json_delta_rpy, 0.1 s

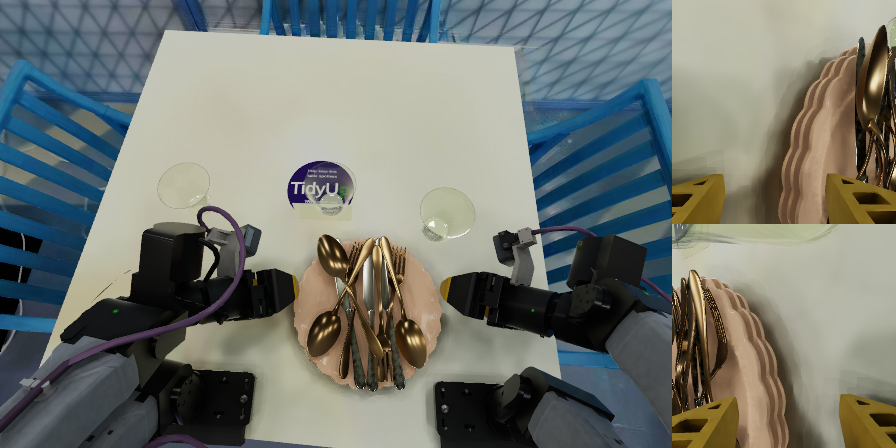R 164 -167 41, 33 66 -67, 3 -72 -69, 47. L 157 103 35, 29 -66 -69, -1 -73 69, 48. Camera 56 3 574, 37 3 -93, 4 -100 -2

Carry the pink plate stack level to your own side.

{"right": {"position": {"x": 1.2, "y": -6.4, "z": 15.5}, "rotation": {"roll": 0.0, "pitch": 0.0, "yaw": -0.2}, "grip": 0.58}, "left": {"position": {"x": 1.8, "y": 6.6, "z": 16.1}, "rotation": {"roll": -0.1, "pitch": 0.0, "yaw": 0.3}, "grip": 0.58}}
